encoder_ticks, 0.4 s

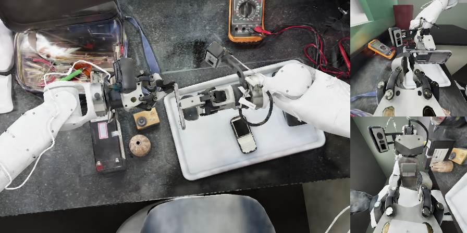R joints 13 -43 -34 -93 90 -30 51, 388 -23 190, -7 100 0, 0 0 -100, 43. L joints 13 -44 2 -89 30 -38 24, 438 -1 190, 8 -100 0, -100 -8 0, 1. Camera 192 17 1148, 18 -2 -98, -11 -99 0
2191,1564,1661,994,3076,1711,2625,43,2192,1545,2069,1038,2392,1620,2324,1

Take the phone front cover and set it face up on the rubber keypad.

2191,1564,1661,995,3078,1712,2626,36,2193,1544,2069,1040,2393,1620,2329,20
